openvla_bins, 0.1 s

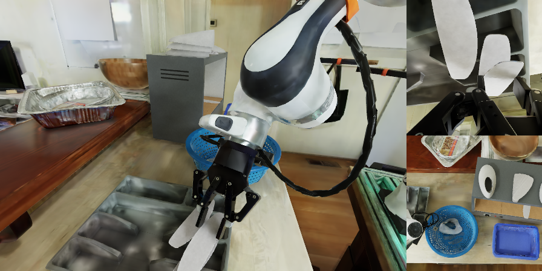R 14 171 370, -35 93 -9, 84 27 -47, 37. Camera 401, 4 -90 -44

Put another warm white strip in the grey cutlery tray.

128 128 128 128 128 128 80
